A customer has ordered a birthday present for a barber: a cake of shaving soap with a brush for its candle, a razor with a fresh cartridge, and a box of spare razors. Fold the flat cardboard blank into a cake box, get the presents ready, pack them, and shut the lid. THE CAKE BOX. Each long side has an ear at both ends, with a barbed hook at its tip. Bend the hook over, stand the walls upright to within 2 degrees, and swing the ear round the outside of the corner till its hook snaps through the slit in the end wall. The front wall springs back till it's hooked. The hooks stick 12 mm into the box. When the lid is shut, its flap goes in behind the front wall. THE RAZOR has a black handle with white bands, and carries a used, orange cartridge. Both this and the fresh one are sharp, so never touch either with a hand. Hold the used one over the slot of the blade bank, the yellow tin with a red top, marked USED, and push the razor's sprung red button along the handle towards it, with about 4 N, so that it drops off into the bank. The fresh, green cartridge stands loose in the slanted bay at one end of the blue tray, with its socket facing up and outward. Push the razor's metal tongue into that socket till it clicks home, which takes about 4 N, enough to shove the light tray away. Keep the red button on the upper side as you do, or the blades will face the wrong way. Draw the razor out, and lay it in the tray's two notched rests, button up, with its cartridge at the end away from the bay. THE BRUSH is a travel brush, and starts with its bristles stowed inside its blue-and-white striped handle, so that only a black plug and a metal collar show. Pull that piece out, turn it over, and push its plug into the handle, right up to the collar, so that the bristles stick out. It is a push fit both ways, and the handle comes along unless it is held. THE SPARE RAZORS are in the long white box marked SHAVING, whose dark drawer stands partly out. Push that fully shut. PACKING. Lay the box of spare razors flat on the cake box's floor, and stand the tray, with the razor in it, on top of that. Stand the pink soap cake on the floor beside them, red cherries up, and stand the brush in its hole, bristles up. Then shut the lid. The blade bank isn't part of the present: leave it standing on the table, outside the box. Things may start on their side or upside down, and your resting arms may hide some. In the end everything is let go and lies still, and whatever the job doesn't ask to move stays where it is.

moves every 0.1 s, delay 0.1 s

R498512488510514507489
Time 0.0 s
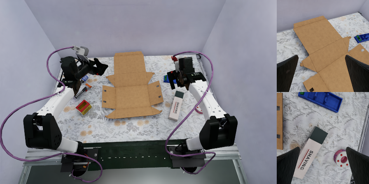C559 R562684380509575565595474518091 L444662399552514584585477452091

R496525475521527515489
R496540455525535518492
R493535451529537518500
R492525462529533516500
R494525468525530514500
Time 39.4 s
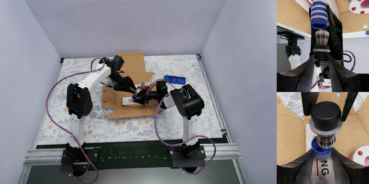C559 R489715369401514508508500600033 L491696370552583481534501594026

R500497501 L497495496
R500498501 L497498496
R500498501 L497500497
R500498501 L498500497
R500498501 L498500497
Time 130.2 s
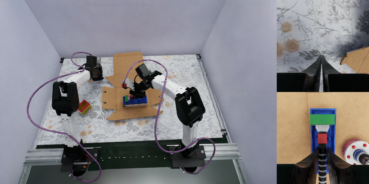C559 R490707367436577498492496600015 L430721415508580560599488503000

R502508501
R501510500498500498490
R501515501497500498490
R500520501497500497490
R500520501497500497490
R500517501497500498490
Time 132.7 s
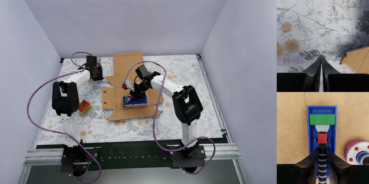C559 R490712367437578496492499600015 L430720415508580560599488503000

R502501500
R502501499
R502501500
R502501500
R502501499500500499514
R502501499500500499511
R501501499500500499510
R500501499
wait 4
R501484499503501501500
R501467499505502504500
R516458517504516505500
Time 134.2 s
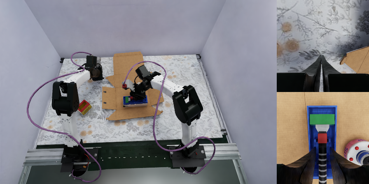C559 R491712367438578496493499600025 L430720415508580560599488503000

R529449536503529507500
R543449559502542509500
R550456573501549509500
R548464581501551509500
R543467586503551510500
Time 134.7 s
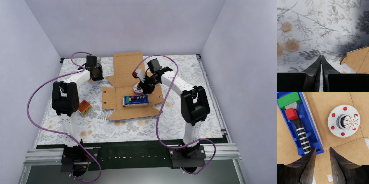C559 R506706378441579514526503596025 L430720415508580560599488503000

R541477587504551510500
R544488585502551509500
R546494584503550508500
R546495587505550508500
R538498582507543507500
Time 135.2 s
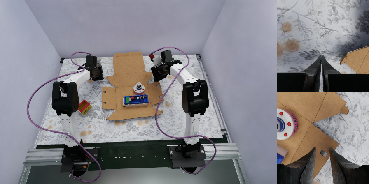C559 R529709406461581543582509557025 L430720415508580560599488503000

R531501576509538507500
R512500558511524506500
R498498542512513505500
R487491530513505504500
R484487526513502504500
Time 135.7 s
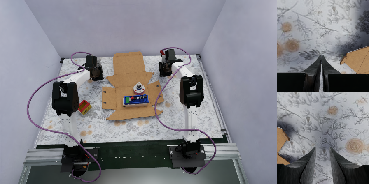C559 R541721422478583551597511523025 L430720415508580560599488503000

R483487522512500504500
R482491517510499503500
R483491515509499503500
R484489515508499503500
R485486515509499503500
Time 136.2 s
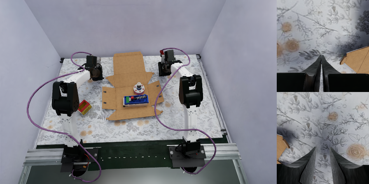C559 R539723424479581554597511521025 L430720415508580560599488503000

R486484516509499503500
R486483516509499503500
R486483515509498503500
R487484515508498503500
R490485512507499502500
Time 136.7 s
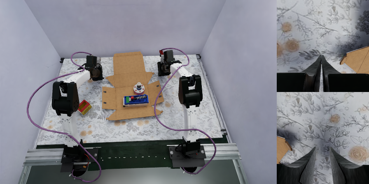C559 R538722425478580556597512521025 L430720415508580560599488503000

R495487509505500502500
R499489507504500501500
R501491505
R501492503
R501493502
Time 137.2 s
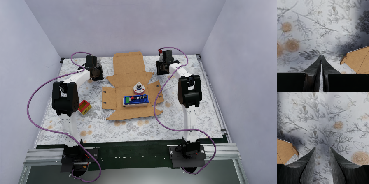C559 R536721427477577559597512522025 L430720415508580560599488503000

R501493502
R501493502
R501494502
R501496500
R501497499
R501498499
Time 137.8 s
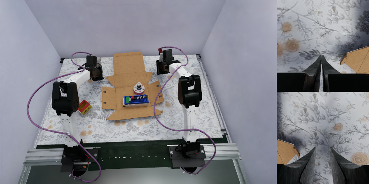C559 R536720428477576560597512523025 L430720415508580560599488503000

R501498499
R501498499
R500498499
R500498499
R499498499
R500498499
R500498499500500500475
R500498499500500500475
R500498499500500500484
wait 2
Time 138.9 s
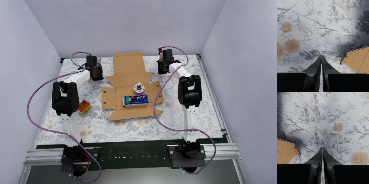C559 R536719428476576560597512523000 L430720415508580560599488503000

R500502499
R496503498 L504499501501501500500
R492504498 L508498502502501500500
R489505497 L510496501
R486505497499500500500 L514494501
R483503496 L515492500503500500500
R483501495 L514490500503499501500
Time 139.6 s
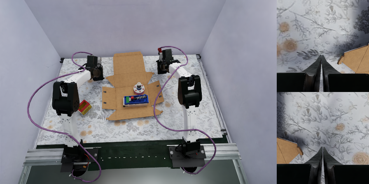C559 R534719428476576560596512523000 L432720414508580560599488502000

R486500495499502499500 L511488501504495504500
R489498495499503499500 L508486501506491508500
R493496496500507494500 L507485501508486512500
R495494496502511490500 L507484501509483514500
R496495497504515486500 L506485502511480514500
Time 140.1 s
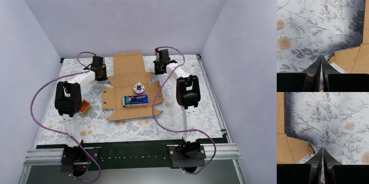C559 R529718426477577560597512522000 L436720414498579561600497507000

R495495498505518483500 L504487502513479514500
R497498498507520482500 L509491503513481511500
R498502498508522482500 L513495503513483510500
R495504499508520484500 L508498503510487506500
R492507499509519486500 L502502503507490504500
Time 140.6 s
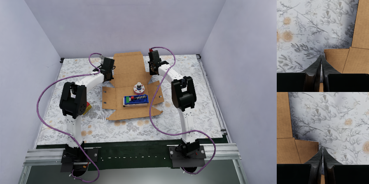C559 R526716425498575566599495509000 L440716414476571567597510524000

R496509501507514490500 L496505502502496501500
R499510503505510494500 L491507500498500501500
R506512504501505497500 L492507498493509495500
R512514504498502498500 L493505496489519488500
R513512503494493505500 L496504499490527479500
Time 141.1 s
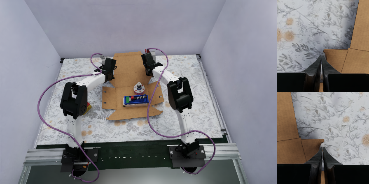C559 R522714424512570571599485497000 L440715414474569568596511526000

R511510501490484511500 L501500500492533473500
R508509503490476520500 L508496500497536468500
R503506503491471526500 L516496501501539465500
R494502503495466532500 L520497499506540463500
R486500503499463535500 L520498498509540462500
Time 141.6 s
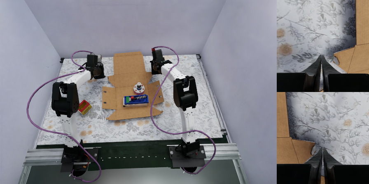C559 R528716426487576563599505515000 L435715417518574565598480497000

R482500502504462536500 L517508496508533468500
R481503502508461536500 L513520495506527475500
R485516502508468530500 L513528492502518485500
R489531501505474523500 L513529491499512492500
R491540499501483514500 L512521491499508495500
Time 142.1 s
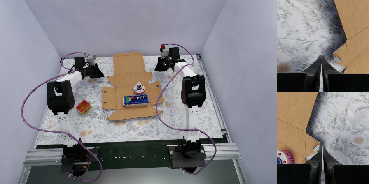C559 R528711428439558553579539548000 L434716419554557561583454470000

R492539498498490507500 L510516492499506497500
R493529499499494503500 L509514493499505497500
R494522500500496502500 L508515492498505498500
R495520501500496501500 L508515492498504498500
R495521500499497501500 L508515492498504498500
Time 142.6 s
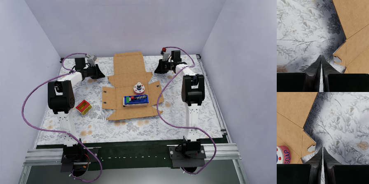C559 R527716428430553548571545554000 L435717419557556561582452467000

R496522500499497501500 L507515492498504498500
R496522500498497501500 L506512493498503499500
R496521499 L504506496
R497515499 L503500499
R498505500 L501497501
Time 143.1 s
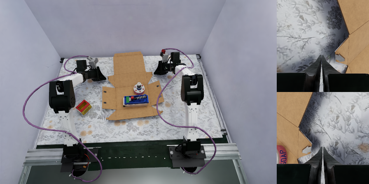C559 R527721428429553546570546555000 L437721417560556557580450466000

R498496501 L500497501
R498494501 L499497501
R499495501 L499498501
R499496501 L499498501
R499496500 L499498501
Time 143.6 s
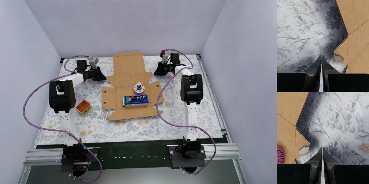C559 R526722428428553545569546556000 L437721417560556557580450465000

R499496500 L499498501
R499497500 L499498501
R499498499 L499498501
R500497500 L499498501
R501498500 L499498501
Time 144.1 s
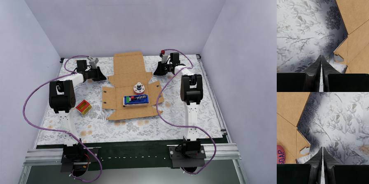C559 R526722428428553545569546556000 L437721417560556557580450465000

R501498500 L499498501
R501498500 L499498501
R501498500 L499498501
R501498500 L499498501
R501498500 L499498501
R501498500 L499498501
R494498499 L506499502
R488499499 L513499504
R481500498 L519500504501499500500
R477500498499500500500 L524501505
R486496495498501500500 L516497502500499499500
R496493493496502499500 L506494497498498499500
R498487490495502500500 L505488494497499499500
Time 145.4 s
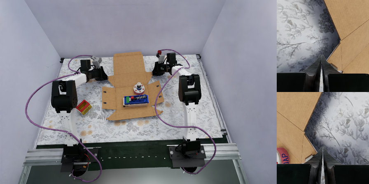C559 R521722427427553543568546557000 L443721417560556557580451465000

R497482488495502500500 L507483492497499499500
R494480488495502500500 L510478490
R491480487495501500500 L513474491
R487484487495501499500 L516473491
R485486487495501499500 L519475491
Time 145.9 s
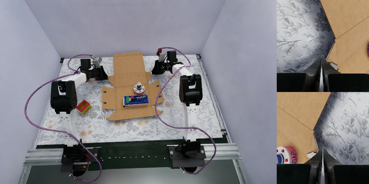C559 R520716425427554543568547556000 L444718416559558557580451466000

R488490489495501500500 L515482492
R491494491496501500500 L511487494
R495497493496501500500 L506491495
R497498495497501500500 L504493495
R497498495497501500500 L504493495
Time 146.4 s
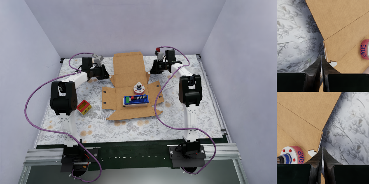C559 R517713423428555542568548555000 L447714415559558557580451466000

R497498496 L504493495
R497498496 L504493496
R497498496 L504495496
R498499497 L503498497
R499500498 L501501498
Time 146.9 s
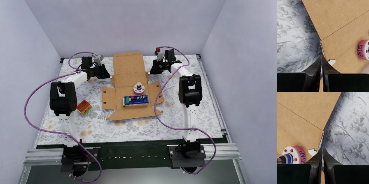C559 R517713422428556541569549554000 L448712415559557557580450467000

L501502498
R501502499 L501503499
L501502499
L501502499
L501502499
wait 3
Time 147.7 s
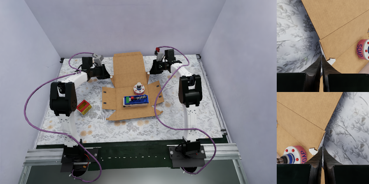C559 R517712422428556541569549554000 L448712414559558556580450467000

hold
hold
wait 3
R512500497497500499500 L488500493496501500500
R525499492495500498500 L476501486493500501500
R535493466487503491500 L470495457483497508500
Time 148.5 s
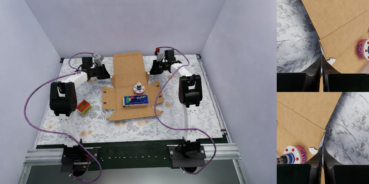C559 R517713421428557540569549553000 L448713413560558555580449467000

R542486442480506484500 L466488433475494515500
R543481423477507479500 L468481414471492521500
R540481414475507475500 L470480407470492524500
R539495410474507473500 L474494402467492525500
R539510406470507472500 L477508397463492526500
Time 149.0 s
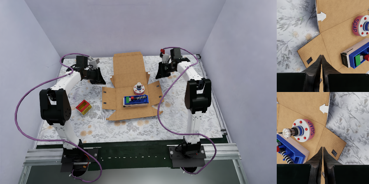C559 R528702402440573533579547540000 L442703391550576542587453483000

R537522403468507472500 L476518397462490527500
R536524403468507472500 L475518398462489527500
R535526406470507472500 L475520402465489526500
R534526410471508473500 L476520407467489525500
R529532419474508476500 L480528416471490523500
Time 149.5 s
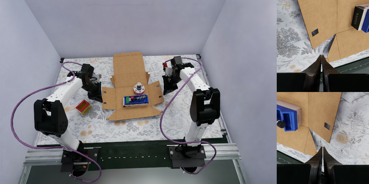C559 R539705369465593513592532523000 L441706356529595511596471502000

R524536426476507479500 L484532424473491521500
R515537449482505484500 L489533450481494517500
R507534469488503488500 L493530472489496513500
R502528487493502492500 L495524490494497510500
R501526494495501494500 L495524497496498508500
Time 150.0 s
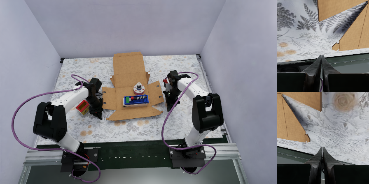C559 R543715347481598495597520514000 L441716334515598489598486512000

R503522495494501494500 L494521498496498508500
R504520493493501494500 L493519497496498507500
R506517492493501494500 L491513497496498507500
R507515491493501494500 L490510497496498507500
R508513492493500494500 L490509497496499507500
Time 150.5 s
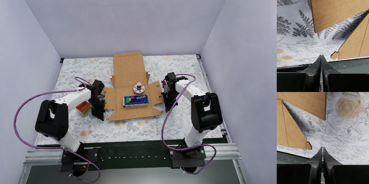C559 R541719348481598496597520513000 L443720334515598489598487512000

R508512492493500494500 L489508496496499507500
R508512492493500494500 L489508496496499507500
R508512492492500494500 L489508495496499507500
R507510492493500494500 L490507495496499507500
R506506494495500496500 L492504496497499505500
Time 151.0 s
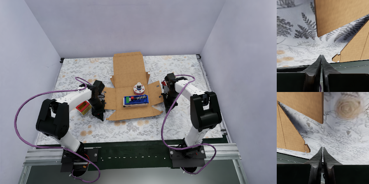C559 R542721347482598494598518513000 L442722335512599488599489513000

R503501496497500498500 L495501497498499503500
R502498497 L497499497
R501498498 L498499497
R500498499 L499499497
L499499498
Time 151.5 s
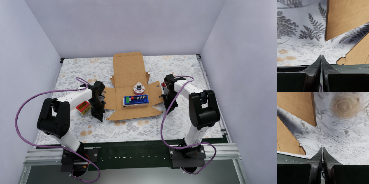C559 R543722346486598490598516512000 L440723334509599486599493514000

R499499502
R500499502
R500499503
R500499503
R500499503
R500499503
R500499503
R500499502
R500499502
R500499502
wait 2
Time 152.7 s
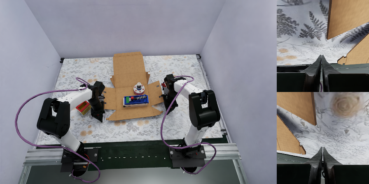C559 R543722346486598490598516512000 L440723333508599485599494514000

hold
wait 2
L507500500496499491500
L512500498492497483500
L513502499491496481500
L512504500491497483500
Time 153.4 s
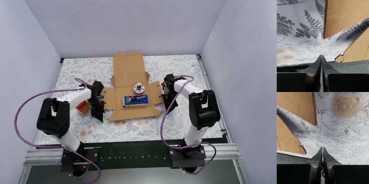C559 R543722346486598490598516512000 L441722333517597483598486517000

R496501499 L513502501496499489500
R492501499500501501500 L514500503501501493500
R489498500501502501500 L512495507506501498500
R486496501503502501500 L508493510510501502500
R485494502506501498500 L507492511514501509500
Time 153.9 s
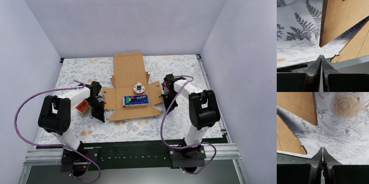C559 R542722346486598490598515511000 L444723333527594479595478520000

R486492504508502495500 L504492513518500515500
R488491507513502489500 L502494513519500520500
R491490509516503484500 L501497513520499522500
R492491509518504480500 L502499514520497523500
R493493508518505478500 L503499514521495523500
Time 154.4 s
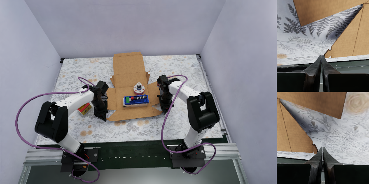C559 R537720345496600497599504513000 L447719333509599493599492513000

R491496505518504480500 L508499512521495520500
R488497504517503482500 L513499510521496517500
R492497505514503488500 L510499511517496511500
R495497505511503493500 L506498513513495506500
R504496506505502498500 L495497513508496503500
